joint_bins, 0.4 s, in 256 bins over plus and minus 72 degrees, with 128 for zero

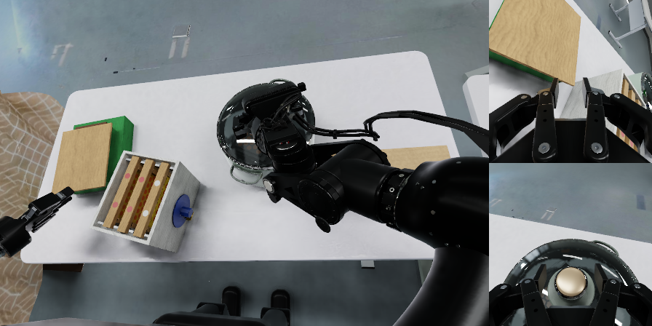R joints 88 -28 -22 91 -61 -11 -29, 526 -98 197, 78 30 -55, 36 -93 -1, 65. L joints -81 72 66 -108 26 30 -38, 313 367 147, 81 -25 -54, 24 -69 68, 34. Camera 166 -195 726, 38 20 -90, 10 -98 -18

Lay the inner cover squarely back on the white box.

128 128 128 128 128 128 128 194 219 131 36 141 133 123 120 100
